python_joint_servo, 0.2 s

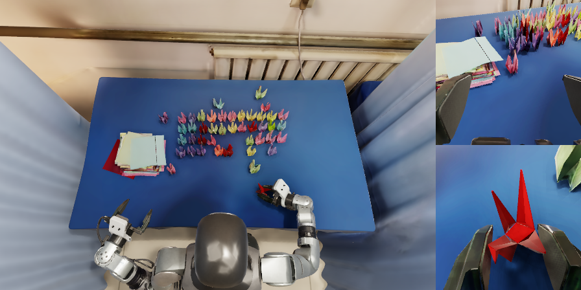R joints -17 -40 3 14 22 11 69, 255 -156 32, 33 81 -48, 83 -49 -26, 37. L joints 12 18 79 -42 -23 49 -83, 150 284 182, 90 -33 -27, -34 -94 2, 82. Camera 64 28 1048, 35 0 -94, 5 -100 2
right.servo_j([-0.298, -0.693, 0.044, 0.252, 0.380, 0.191, 1.209])
right.gripper.move(0.037)
left.servo_j([0.214, 0.310, 1.385, -0.725, -0.405, 0.860, -1.452])
left.gripper.move(0.082)

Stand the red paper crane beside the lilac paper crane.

right.servo_j([-0.281, -0.725, 0.021, 0.167, 0.411, 0.262, 1.202])
right.gripper.move(0.035)
